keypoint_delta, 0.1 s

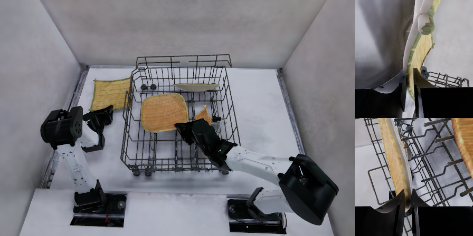R -1 721 382, -40 45 80, 24 89 -38, 7. L -356 853 557, -10 32 94, -3 -95 32, 9. Camera 873, -1 86 50, 100 1 0

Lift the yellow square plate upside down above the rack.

R500501501504504498501492504 L500495499500501498500484505
